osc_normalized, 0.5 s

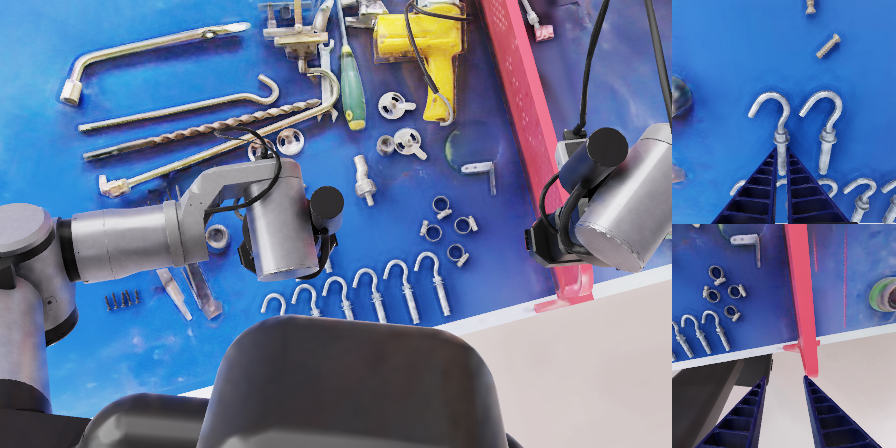R 270 -276 174, 0 0 -100, 17 -98 0, 39. L 256 57 16, 0 0 -100, 34 -94 0, 11. Camera 134 -13 1162, 15 1 -99, 8 -100 0

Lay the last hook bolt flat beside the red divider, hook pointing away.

[0.000, 0.000, 0.000, 0.000, 0.000, 0.000, 0.23, 0.000, 0.007, 0.161, -0.002, 0.001, -0.028, 0.55]
